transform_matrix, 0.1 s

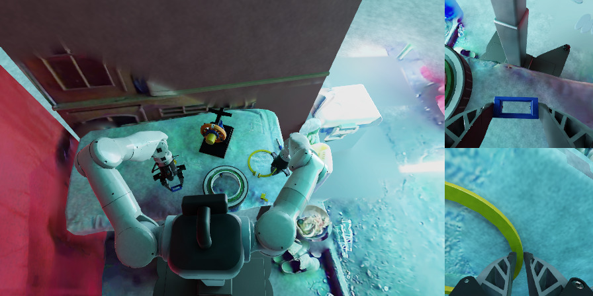R 415 -336 15, -15 31 -94, -90 -43 0, 11. L 315 156 146, -41 -16 -90, -32 95 -3, 47. Camera -169 -33 1320, 50 -3 -86, -5 -100 0
right matrix: 0.400 -0.905 -0.145 0.415 -0.851 -0.426 0.307 -0.336 -0.340 0.001 -0.941 0.015; gripper: 0.011
left matrix: -0.853 -0.315 -0.415 0.315 -0.271 0.949 -0.164 0.156 0.445 -0.027 -0.895 0.146; gripper: 0.047

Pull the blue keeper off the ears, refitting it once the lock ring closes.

right matrix: 0.400 -0.905 -0.145 0.415 -0.851 -0.426 0.308 -0.336 -0.341 0.000 -0.940 0.016; gripper: 0.000
left matrix: -0.853 -0.301 -0.426 0.312 -0.267 0.953 -0.140 0.165 0.448 -0.006 -0.894 0.147; gripper: 0.034
